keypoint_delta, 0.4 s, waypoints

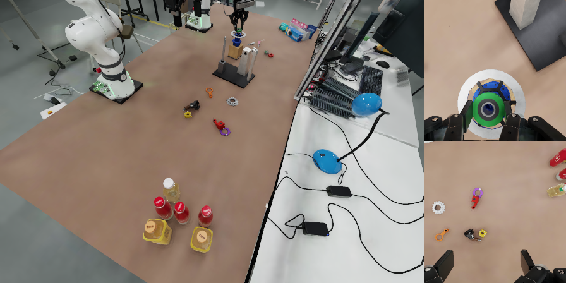R -57 236 598, 5 100 -5, -54 -1 -84, 90. L 224 564 1361, 16 97 -17, -89 7 -45, 46. Camera 767, 5 83 56, 100 -6 0

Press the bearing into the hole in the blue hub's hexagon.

R500500500498500496502500504 L501508497519499512482501494
